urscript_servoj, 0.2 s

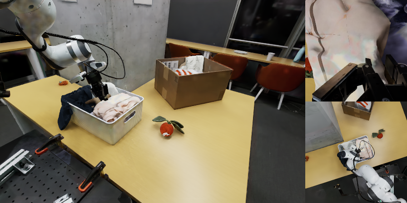R joints 16 43 7 -94 -37 120 46, 619 147 166, 0 -47 -88, 2 88 -47, 30. Camera 168 -435 621, 72 44 -54, 55 -83 6
servoj([0.2794, 0.7548, 0.1187, -1.6454, -0.6406, 2.0975, 0.8101])
rq_move(169)

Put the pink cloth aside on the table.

servoj([0.2748, 0.7586, 0.1181, -1.6457, -0.6335, 2.0950, 0.8074])
rq_move(254)
